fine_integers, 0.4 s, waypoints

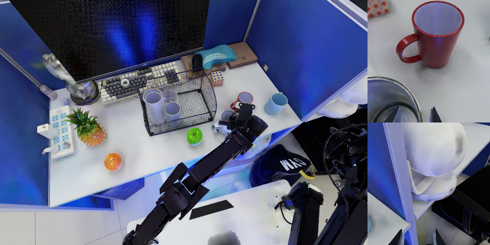R 160 -471 278, 65 -70 -31, -73 -68 1, 24. L 359 -203 102, 71 -37 -59, -46 -89 1, 24. Camera 67 120 773, 44 -11 -89, -24 -97 0
15962,-47147,27810,20335,-8820,14749,2358,35937,-20343,10172,25490,-6056,12868,2426

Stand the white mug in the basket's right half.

15962,-47147,27808,20343,-8838,14731,2350,36029,-20497,10229,25345,-6110,12964,0
